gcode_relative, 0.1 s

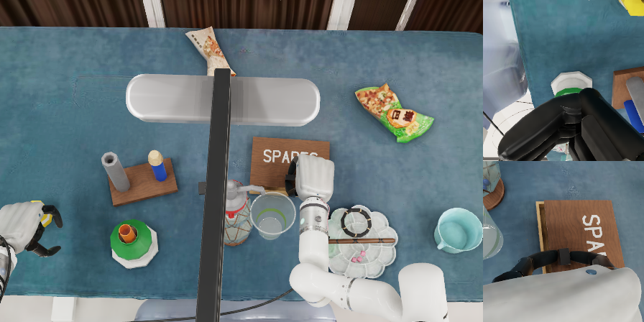R 499 -126 35, 30 46 -84, 95 -20 23, 15, tips 2 103 114, -13 118 145, -18 70 92, -34 75 80, -51 77 69. L 326 345 148, 1 -50 -87, 100 3 0, 38, tips -1 95 122, 17 129 147, 20 69 88, 37 74 78, 53 77 69. Camera 7 -18 1209, 42 0 -91, 0 -100 0

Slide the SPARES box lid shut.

T1 G91 G1 X-2.6 Y0.2 Z0.0 A0.0 B0.0 C0.0 S7.9
T2 G91 G1 X0.0 Y0.0 Z0.0 A0.0 B0.0 C0.0 S44.2
